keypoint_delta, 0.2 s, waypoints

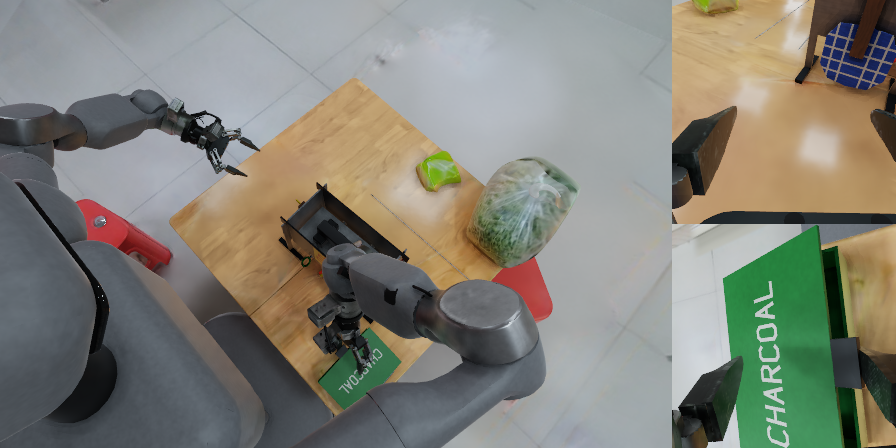R 32 1024 65, 4 85 -52, -65 42 64, 75. L -233 988 588, 87 38 -31, -31 -5 -95, 87. Camera 1111, 0 93 38, 100 0 0

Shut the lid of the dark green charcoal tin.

R496518502504497498498501503 L500500500499499496502500505
